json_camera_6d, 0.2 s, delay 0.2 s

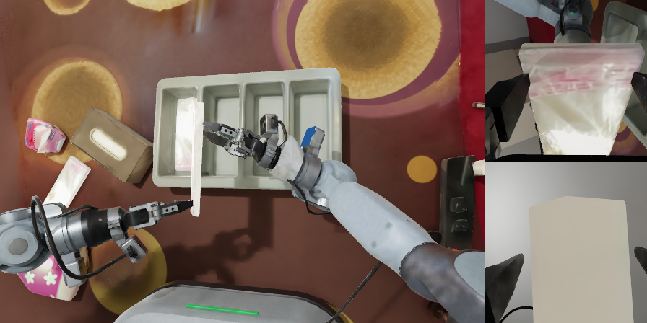R -78 -65 624, -92 -37 -15, -20 8 98, 91. L -97 79 608, 95 -22 22, -20 9 98, 77. Camera 901, -23 -9 -97
{"right": {"position": [-0.078, -0.065, 0.624], "rotation": [0.347, -0.925, 0.151, -0.198, 0.085, 0.977], "gripper": 0.091}, "left": {"position": [-0.097, 0.079, 0.608], "rotation": [0.235, 0.971, -0.044, -0.201, 0.093, 0.975], "gripper": 0.077}}

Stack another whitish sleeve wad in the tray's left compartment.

{"right": {"position": [0.004, -0.039, 0.622], "rotation": [0.354, -0.932, 0.081, 0.015, 0.093, 0.996], "gripper": 0.101}, "left": {"position": [-0.111, 0.066, 0.637], "rotation": [0.233, 0.972, -0.008, -0.372, 0.096, 0.923], "gripper": 0.035}}
